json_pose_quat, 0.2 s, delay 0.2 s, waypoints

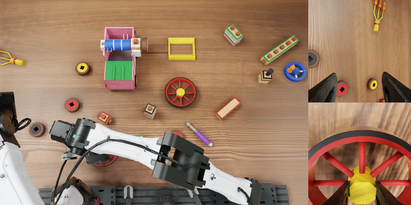R 150 200 42, 1 2 -100, 99 15 1, 28. L 244 430 237, 53 39 -75, 82 -3 57, 49. Camera 20 23 905, 32 0 -95, -2 -100 -1
{"right": {"position": [0.150, 0.200, 0.042], "rotation": [0.002, -0.653, -0.757, -0.011], "gripper": 0.028}, "left": {"position": [0.244, 0.430, 0.237], "rotation": [0.072, 0.627, 0.694, 0.347], "gripper": 0.049}}

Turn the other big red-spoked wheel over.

{"right": {"position": [0.146, 0.200, 0.026], "rotation": [-0.003, -0.649, -0.760, -0.003], "gripper": 0.000}, "left": {"position": [0.244, 0.429, 0.237], "rotation": [0.071, 0.622, 0.698, 0.348], "gripper": 0.050}}
